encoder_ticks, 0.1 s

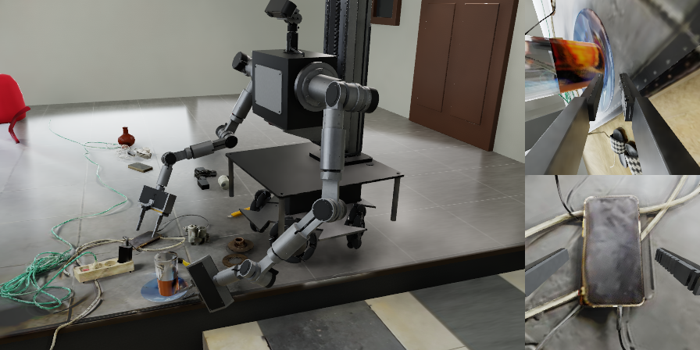R joints 117 -79 -97 -54 30 55 -36, 583 -284 41, 44 24 -86, 47 -88 0, 92. L joints -102 -72 145 -45 36 -24 42, 557 189 27, 44 -69 -58, -30 49 -82, 17. Torso joints 26. Base. Camera 867 1489 914, -39 -86 -34, -91 41 0
3379,1144,948,1433,2389,2671,1640,92,887,1229,3699,1535,2456,1772,2523,17,26,0,0,2048

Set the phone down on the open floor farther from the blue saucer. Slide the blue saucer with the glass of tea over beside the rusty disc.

3392,1137,945,1473,2390,2646,1628,92,882,1219,3699,1549,2456,1771,2527,14,26,0,0,2048
